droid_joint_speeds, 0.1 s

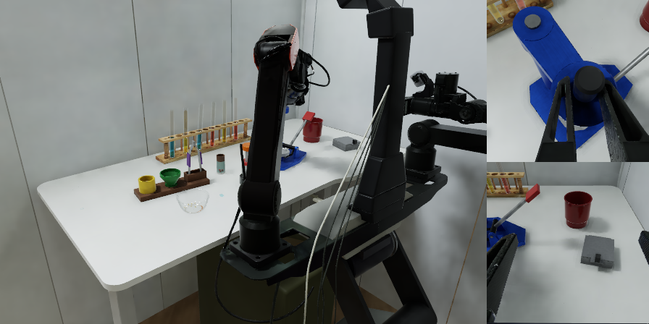R joints -3 1 -1 0 2 -3, 132 -324 227, 100 -1 -8, -1 -100 5, 94. L joints -55 117 -77 -11 26 -12, 355 -63 213, 76 -40 -51, -46 -89 0, 20. Camera -496 756 501, 73 -57 -39, -61 -79 0

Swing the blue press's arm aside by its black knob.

[0.00, 0.00, 0.00, 0.00, 0.00, 0.00, 0.01, 0.52, -0.28, 0.46, -0.29, -1.05, 0.57, 0.80]
